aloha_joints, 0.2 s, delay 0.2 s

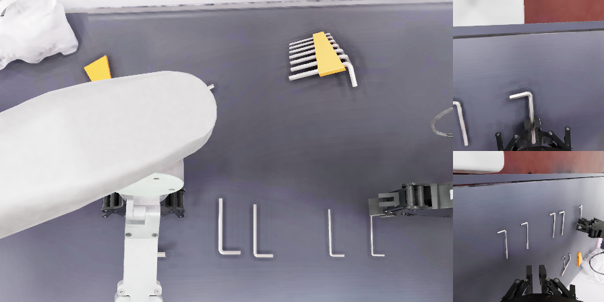R joints 78 57 -109 -90 -41 -45 0, 380 -139 69, 1 71 -71, 1 71 71, 10. L joints -98 18 131 -84 0 -27 -63, 386 131 20, -10 18 -98, -1 98 18, 5. Camera 287 4 720, 24 4 -97, -1 -100 -4
[-1.708, 0.318, 2.284, -1.458, -0.008, -0.463, -1.091, 0.08, 1.370, 0.991, -1.902, -1.570, -0.724, -0.788, -0.002, 0.14]

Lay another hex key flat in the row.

[-1.697, 0.316, 2.284, -1.452, 0.002, -0.465, -1.084, 0.29, 1.370, 0.991, -1.902, -1.570, -0.724, -0.788, -0.002, 0.15]
